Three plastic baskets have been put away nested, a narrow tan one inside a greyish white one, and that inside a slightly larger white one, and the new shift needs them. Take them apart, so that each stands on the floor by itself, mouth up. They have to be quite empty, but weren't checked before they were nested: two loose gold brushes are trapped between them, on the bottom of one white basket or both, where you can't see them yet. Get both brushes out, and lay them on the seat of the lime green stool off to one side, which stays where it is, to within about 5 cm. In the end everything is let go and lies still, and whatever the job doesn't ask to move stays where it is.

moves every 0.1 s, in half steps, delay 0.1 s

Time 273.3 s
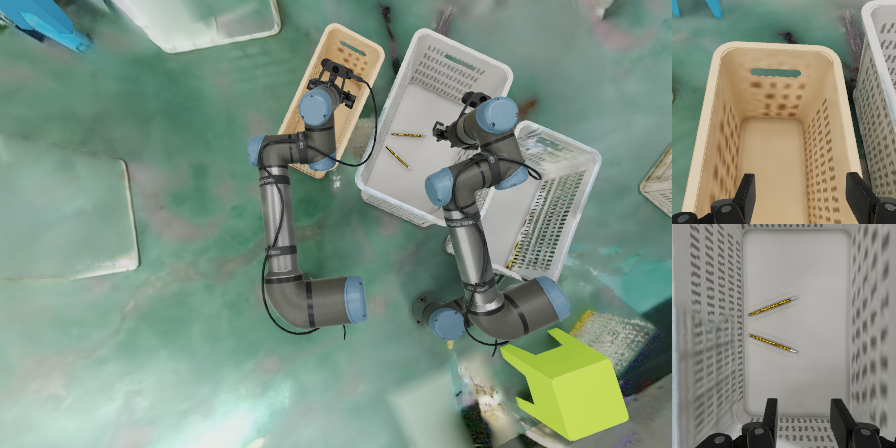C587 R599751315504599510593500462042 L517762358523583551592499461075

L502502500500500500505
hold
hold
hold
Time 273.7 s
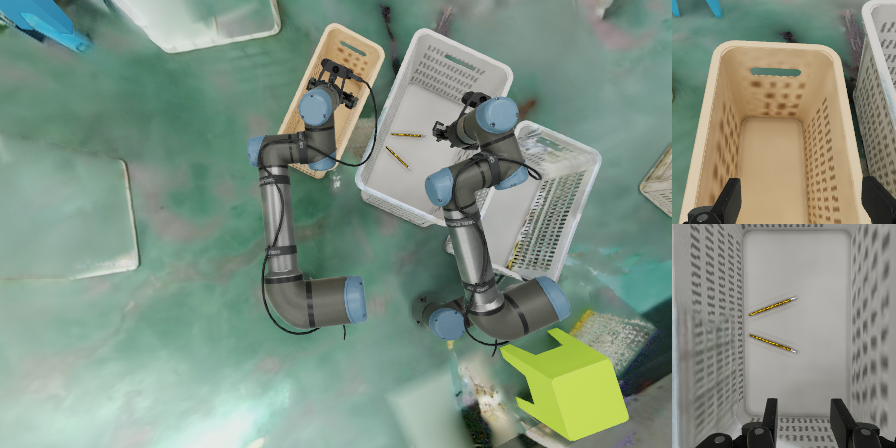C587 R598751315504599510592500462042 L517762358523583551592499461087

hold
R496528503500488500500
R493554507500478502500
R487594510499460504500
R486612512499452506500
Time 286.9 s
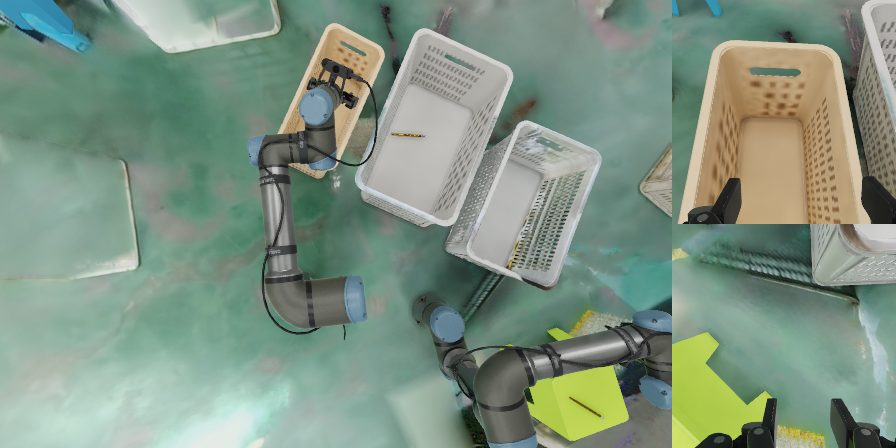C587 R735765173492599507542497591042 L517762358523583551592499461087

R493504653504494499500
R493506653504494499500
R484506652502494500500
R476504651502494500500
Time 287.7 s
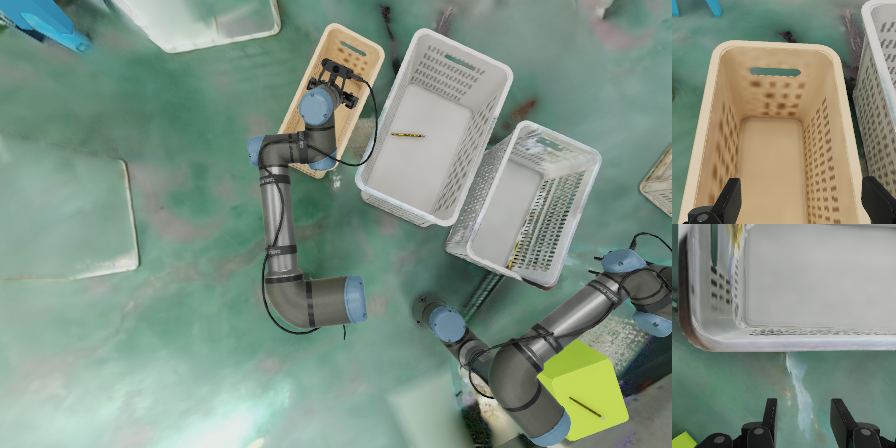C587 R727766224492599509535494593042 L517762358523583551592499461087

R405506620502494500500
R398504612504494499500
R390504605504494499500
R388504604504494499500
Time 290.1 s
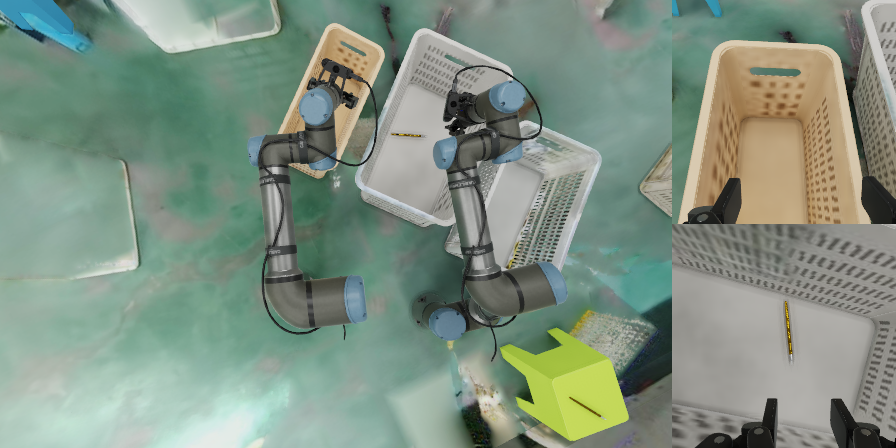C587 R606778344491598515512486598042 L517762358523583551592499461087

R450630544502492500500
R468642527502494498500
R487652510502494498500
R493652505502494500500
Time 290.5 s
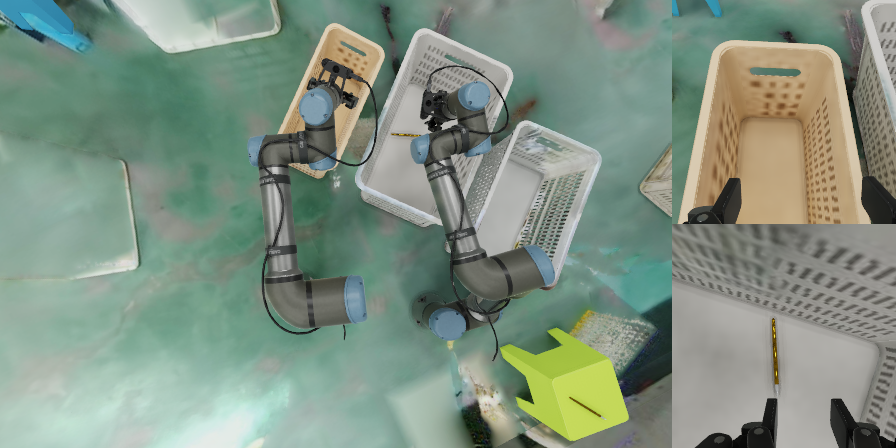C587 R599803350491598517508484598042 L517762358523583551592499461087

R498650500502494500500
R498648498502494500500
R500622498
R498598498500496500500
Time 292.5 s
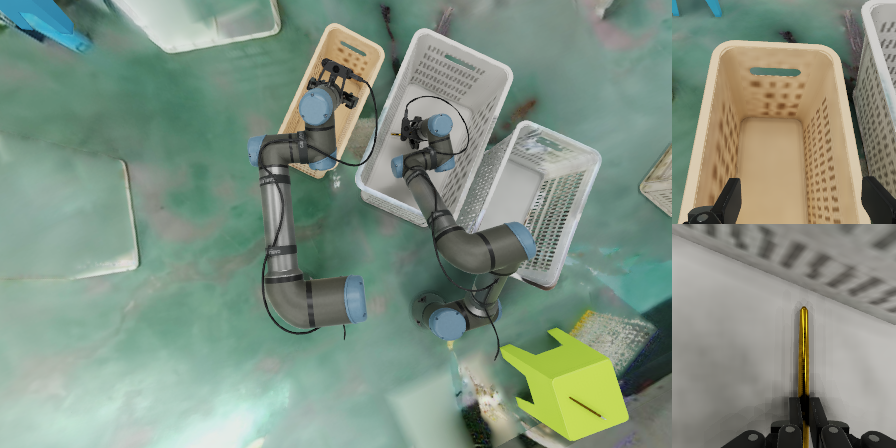C587 R599855350490598518504483598009 L517762358523583551592499461087

R500504498500500500492
R500504498500500500492
R500500500500500500492
R500500500
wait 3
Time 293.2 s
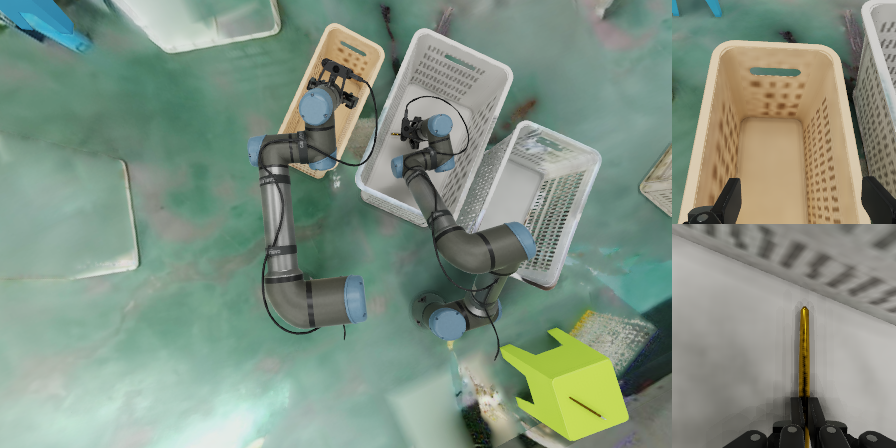C587 R599855350490598518504482598008 L517762358523583551592499461087

R500470500
R500440500
R500392502
R500366502
R500348502
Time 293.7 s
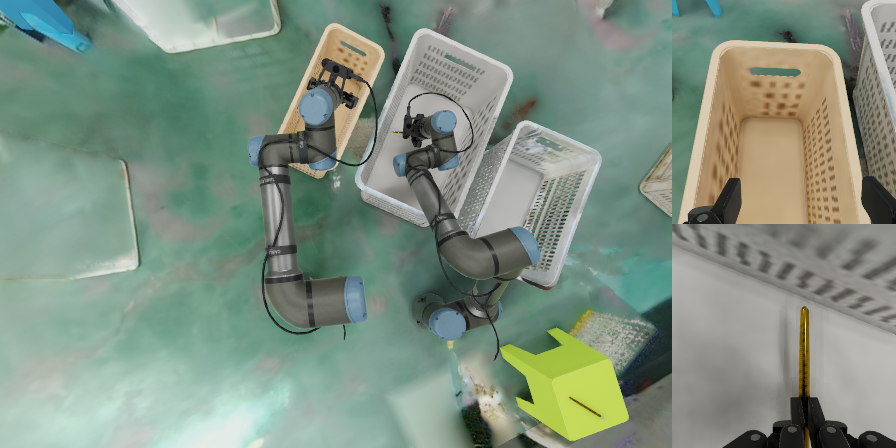C587 R599840350490598517504483598008 L517762358523583551592499461087

R500348502
R500346502
R500346500
R500348500
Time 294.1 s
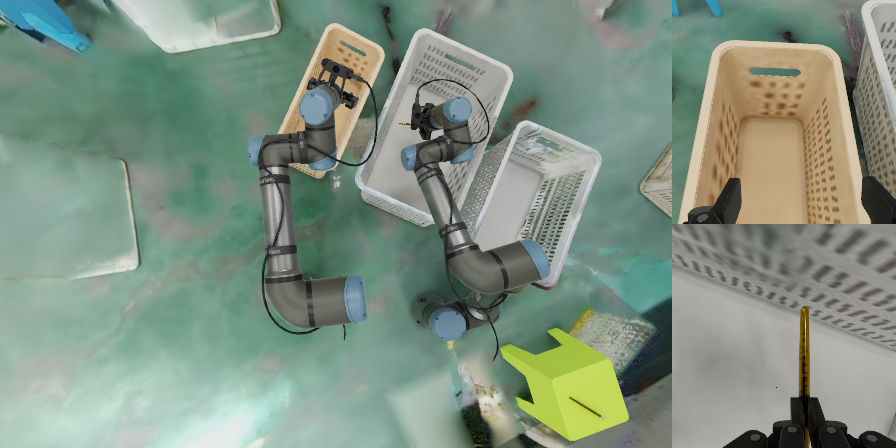C587 R599813350490598517504483598008 L517762358523583551592499461087

R500348500
R500348500
R502348500
R514352488
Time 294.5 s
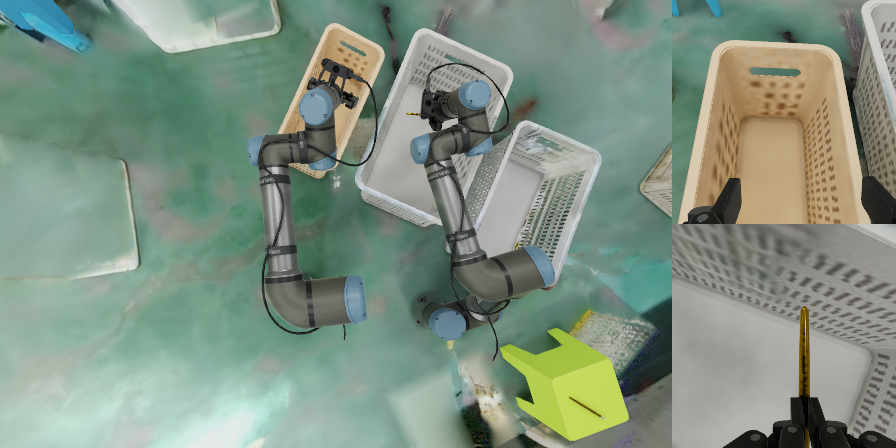C587 R599786350490598517504483598008 L517762358523583551592499461087

R526356474
R556384445498502500492
R578404428498504500492
R599446408498506500492
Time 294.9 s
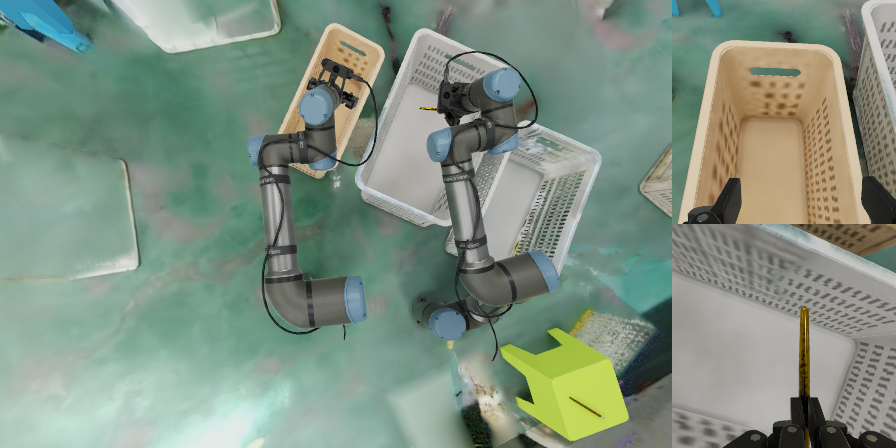C587 R605765343491598517504483599008 L517762358523583551592499461087

R603470402
R606490397498506502492
R606492399
R608496399498506500492
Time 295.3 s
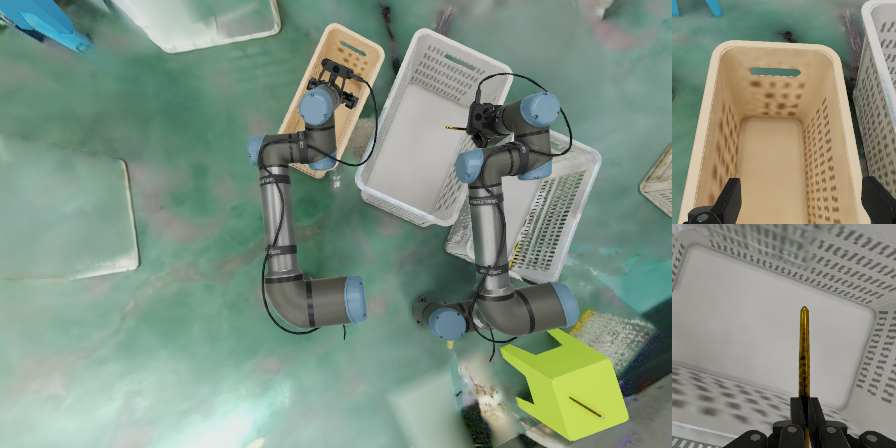C587 R624760326491598516507485599008 L517762358523583551592499461087

R608498397498504500492
R608496397498506500492
R608498397
R608498397498506500492
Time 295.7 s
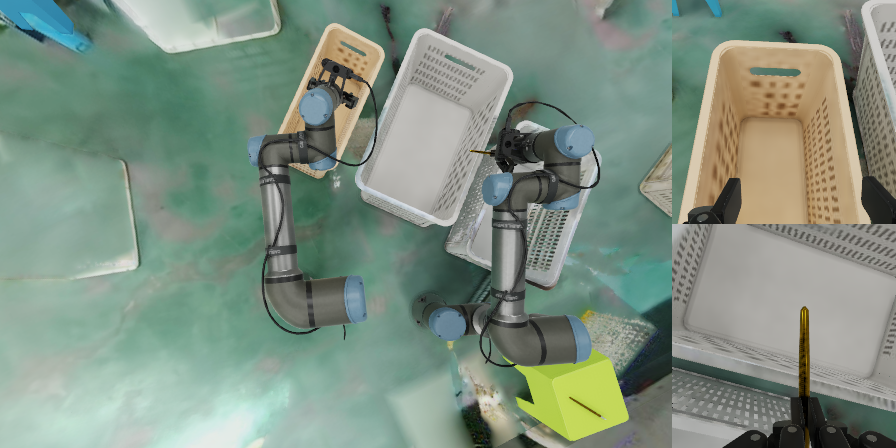C587 R644761307491599514511487599008 L517762358523583551592499461087

R608498397
R606498397498506500492
R606498397498504500492
R606498397498506500492
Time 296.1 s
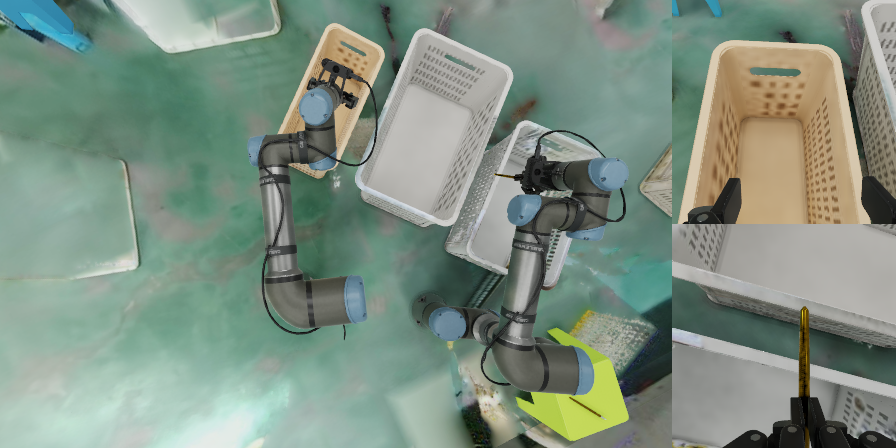C587 R666761286491599513514488598008 L517762358523583551592499461087

R608498397498506500492
R606500397
R606500397498504500492
R606500395498504502492
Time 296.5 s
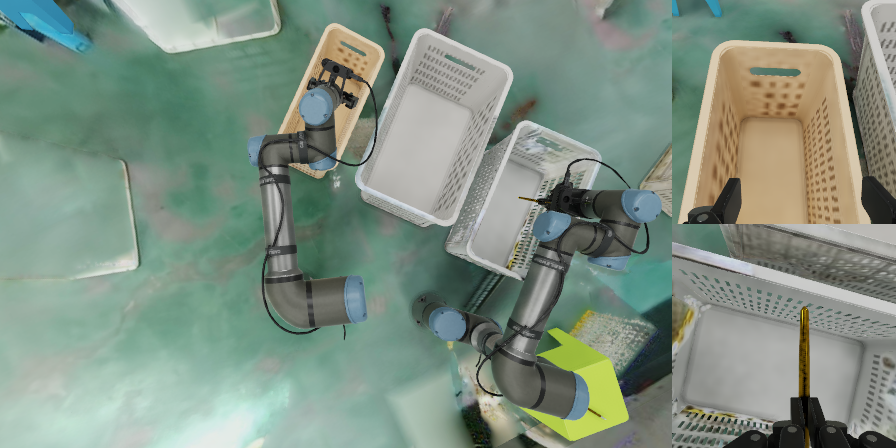C587 R686761267491599512517489598008 L517762358523583551592499461087

R606498397498506502492
R606500395498506500492
R606498397498506500492
R601498392498504500492
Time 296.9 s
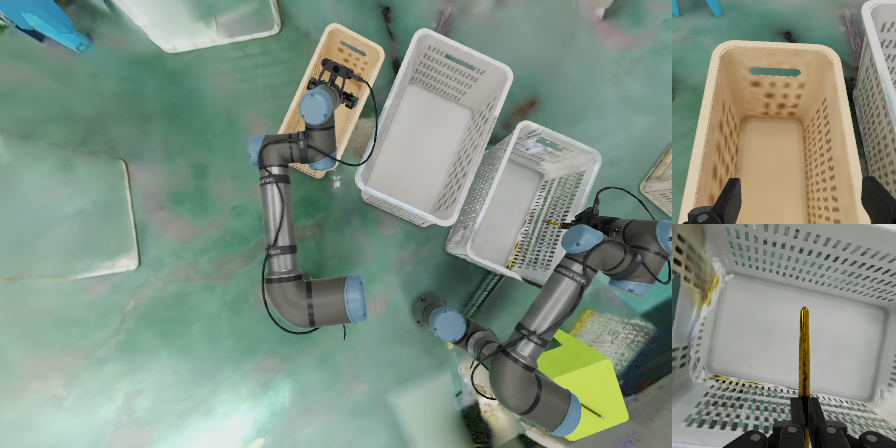C587 R705761248491599511520491597008 L517762358523583551592499461087

R596498388498504500492
R585500382496504501492
R581500377496506501492
R569500368498506500492
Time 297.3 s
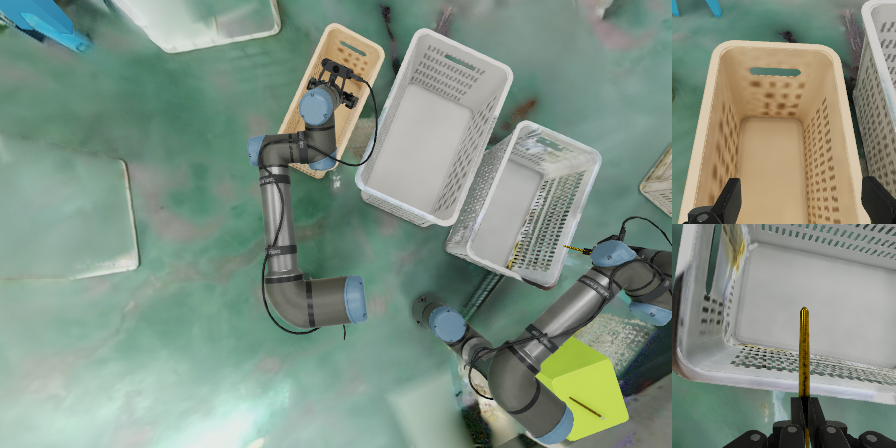C587 R720761230491599510523493597008 L517762358523583551592499461087

R560500364498506500492
R546500360
R535500357496504501492
R527498354498506498492
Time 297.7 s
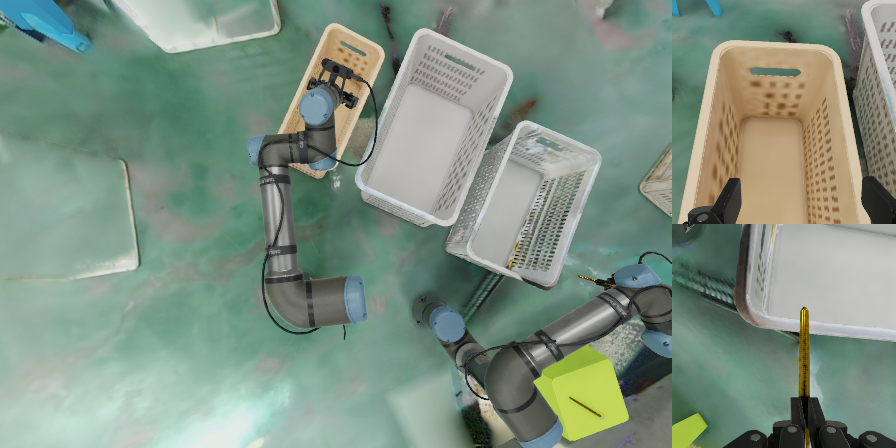C587 R731762202490599508526494596008 L517762358523583551592499461087

R522498353498506498492
R520498351498506500492
R520500351
R522500353498506500492
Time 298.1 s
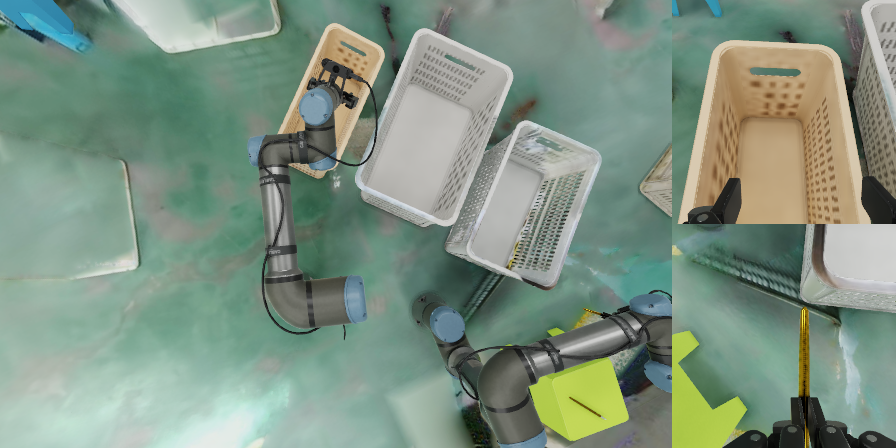C587 R735762178491599507529496596008 L517762358523583551592499461087

R522500353498504500492
R520500353496506501492
R520500353
R520502353496506501492
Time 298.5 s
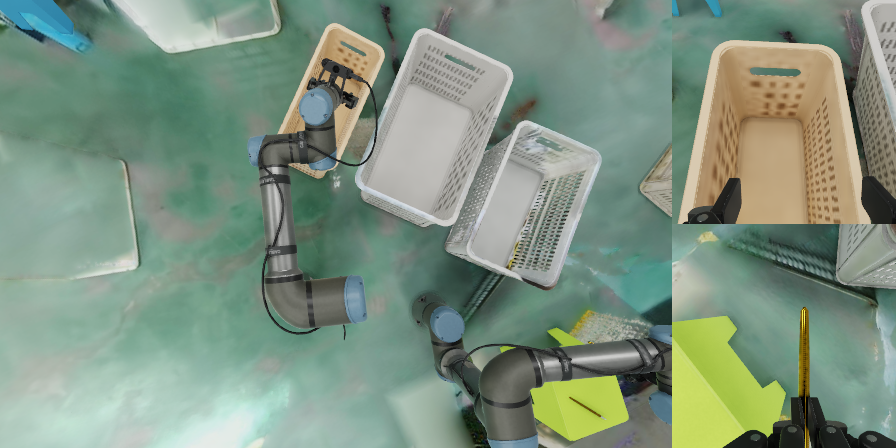C587 R739762148490599506533498595008 L517762358523583551592499461087

R522502353
R521510355498506500492
R521518355498504500492
R517540384
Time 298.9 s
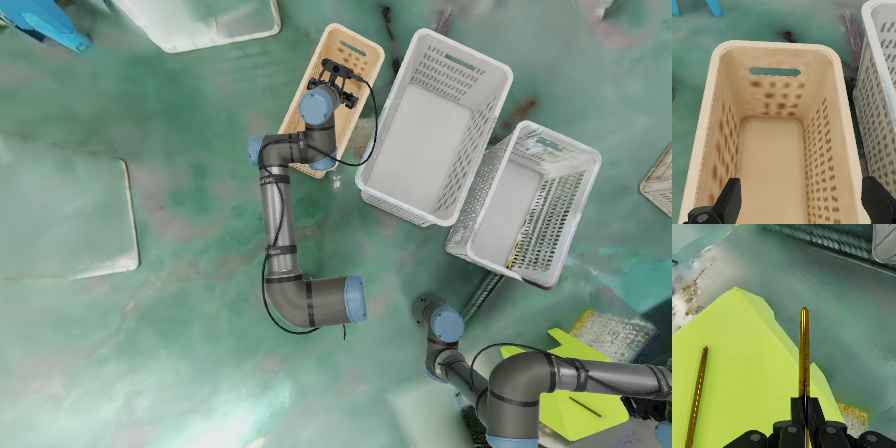C587 R743764124490599505535499594008 L517762358523583551592499461087

R513556409498504498492
R505542455
R501518480
hold
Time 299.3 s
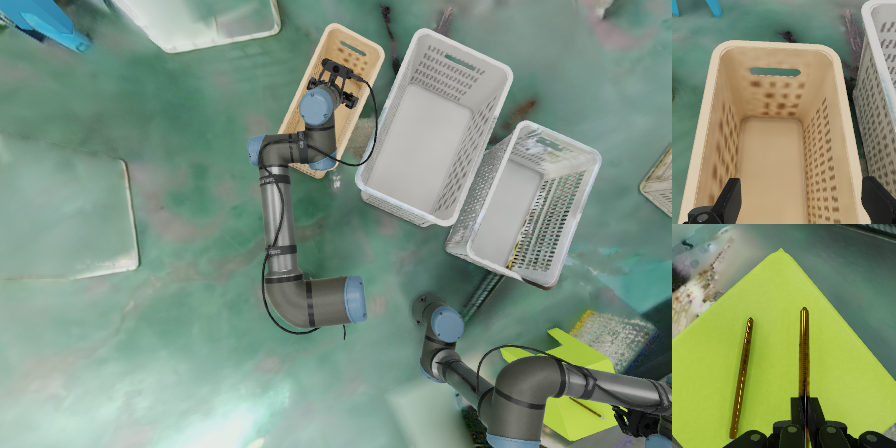C587 R745771110491599504537500593008 L517762358523583551592499461087

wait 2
R500518500
R500538500
R502554502
R502556502
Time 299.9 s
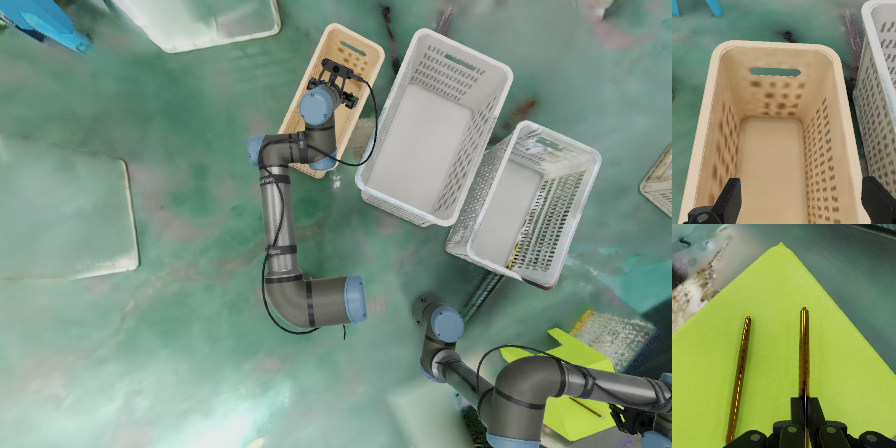C587 R745777110491599504537500593008 L517762358523583551592499461087

R500542502
R500528502
R500514502
R500514500
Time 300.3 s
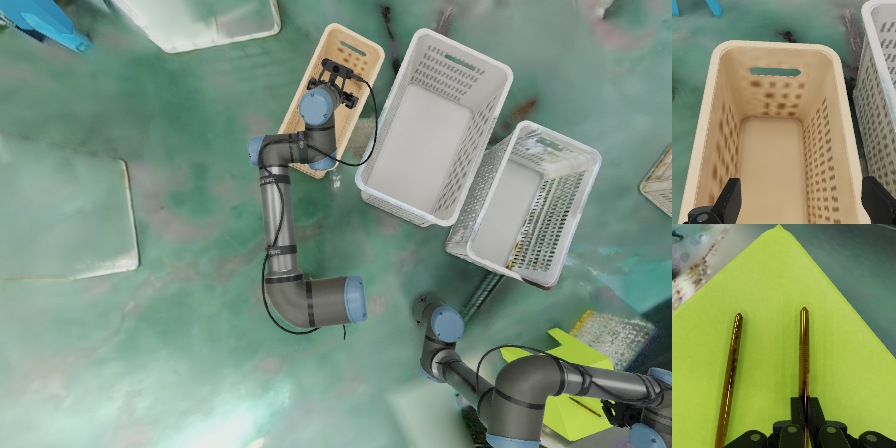C587 R745784110491599504537500593008 L517762358523583551592499461087

R500508500500500500524
R500502500500500500524
R500498500500500500524
R500498500500500500512
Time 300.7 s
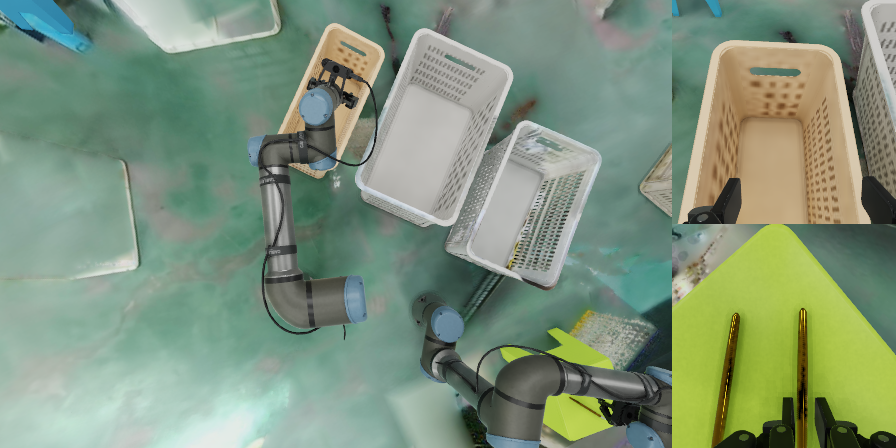C587 R745785110490599504537500593025 L517762358523583551592499461087

hold
hold
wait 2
R500478500
R500456500
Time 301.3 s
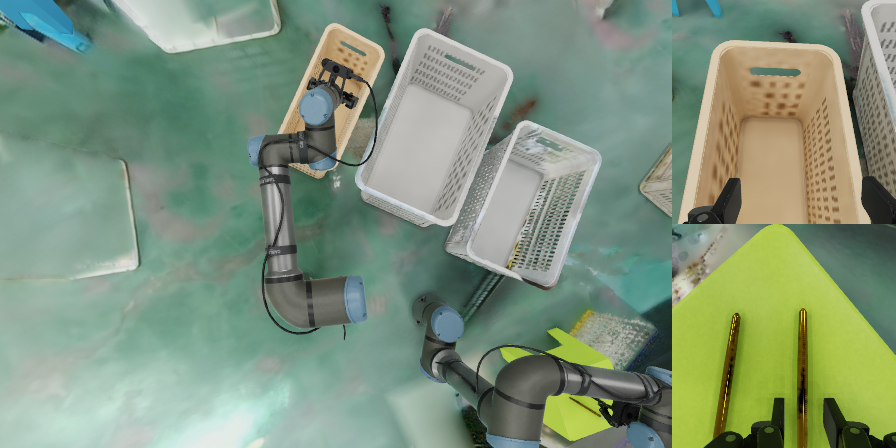C587 R745784110490599504537500593032 L517762358523583551592499461087

R502422500500500500540
R502406500500500500540
R504396499500500500540
R504398497500500500540
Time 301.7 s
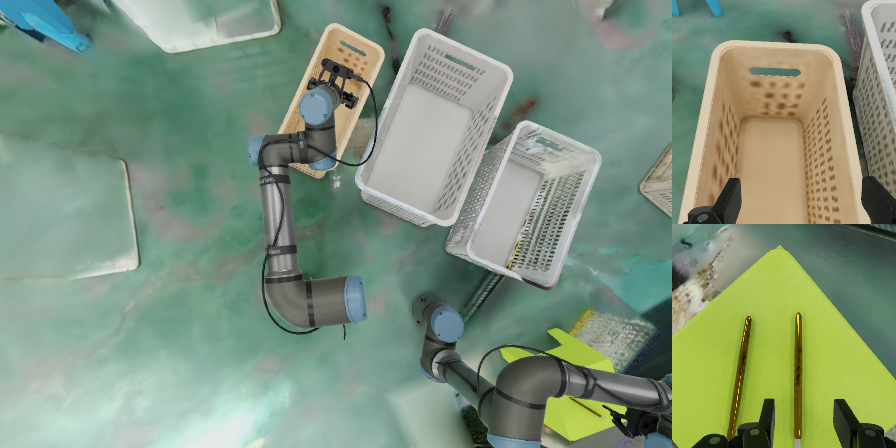C587 R745768110491599504537500593059 L517762358523583551592499461087

R506416497500500500528
R504434497500500500515
R502468500
R500488500
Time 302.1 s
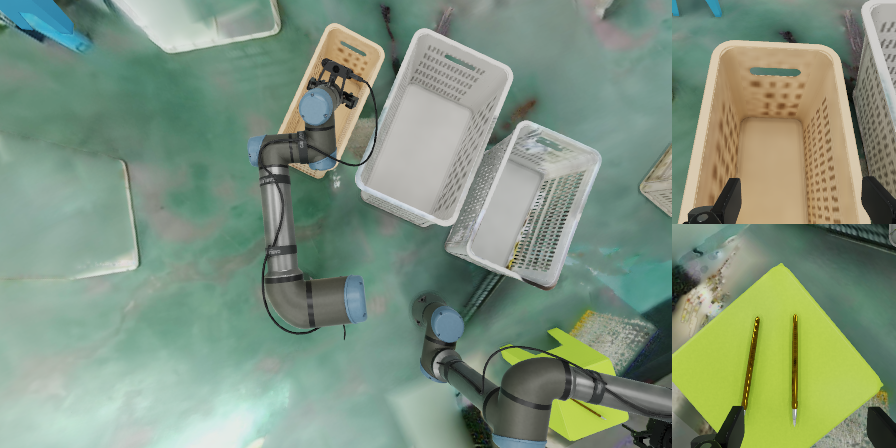C587 R746755110491599504537500593087 L517762358523583551592499461087

hold
hold
hold
hold
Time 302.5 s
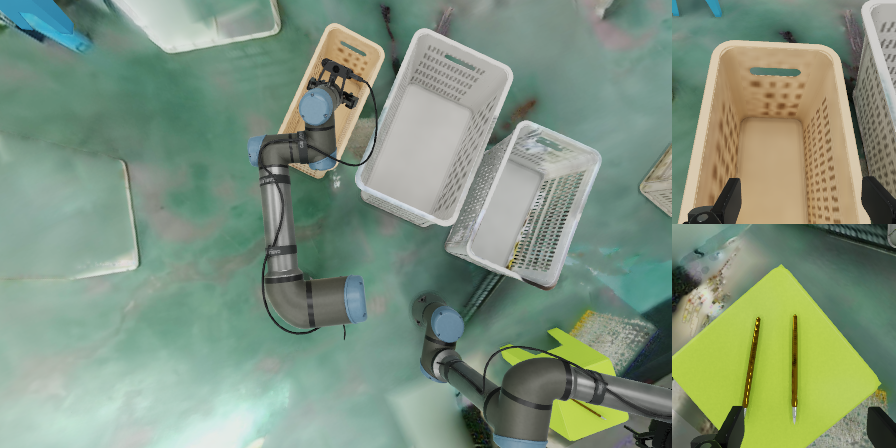C587 R746755110491599504537500593087 L517762358523583551592499461087

hold
hold
hold
hold
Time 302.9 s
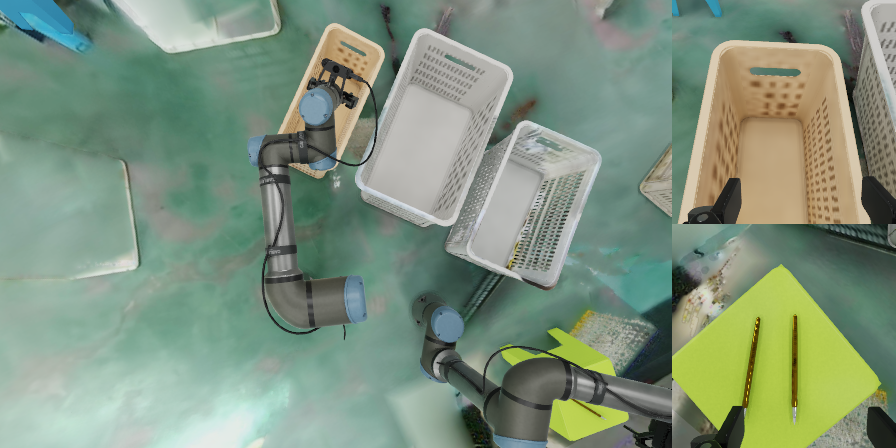C587 R746755110491599504537500593087 L517762358523583551592499461087

hold
hold
hold
hold
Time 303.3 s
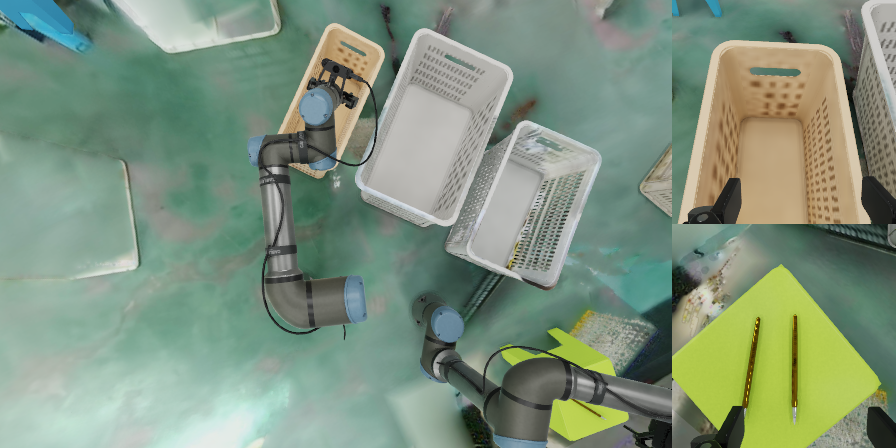C587 R746755110491599504537500593087 L517762358523583551592499461087

done
